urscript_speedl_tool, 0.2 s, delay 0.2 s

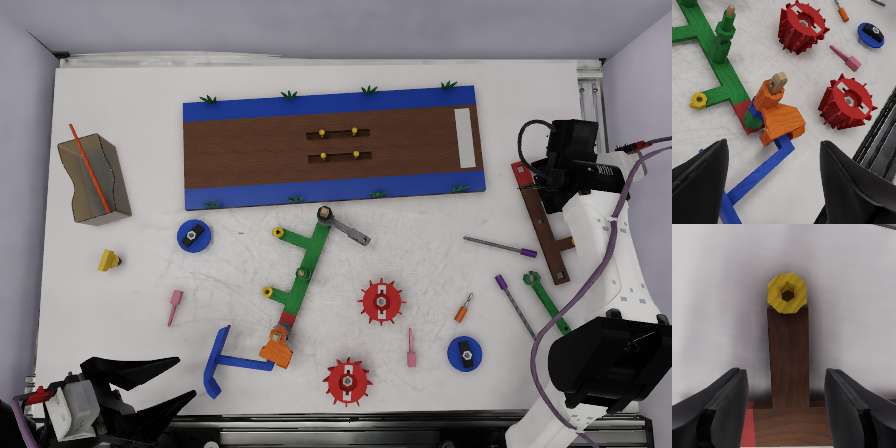R 434 807 183, 59 79 18, 27 2 -96, 44. L -214 607 -134, 82 20 54, 57 -37 -73, 48. Camera 841, 1 99 13, 100 -1 0

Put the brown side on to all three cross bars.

speedl(in_tool([-0.003, 0.003, 0.003, 0.00, -0.01, -0.01]), a=5) # right
rq_move(120) # right
speedl(in_tool([0.000, 0.000, 0.000, 0.00, 0.00, 0.00]), a=5) # left
rq_move(111) # left
